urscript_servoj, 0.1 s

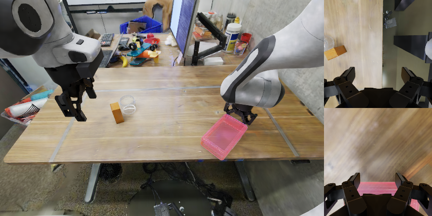R joints 1 19 -9 -140 9 159 -14, 475 -324 26, 0 1 -100, -73 -68 -1, 65. L joints -1 -41 0 -154 -1 112 46, 328 246 302, 0 -2 -100, -100 2 0, 85. Camera 16 29 617, 69 0 -72, -2 -100 -2
servoj([0.0205, 0.3309, -0.1554, -2.4486, 0.1638, 2.7674, -0.2420]) # right
rq_move(60) # right
servoj([-0.0106, -0.7144, 0.0065, -2.6809, -0.0114, 1.9616, 0.8016]) # left
rq_move(0) # left

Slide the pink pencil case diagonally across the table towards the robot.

servoj([0.0510, 0.3085, -0.1706, -2.4778, 0.1443, 2.7794, -0.1928]) # right
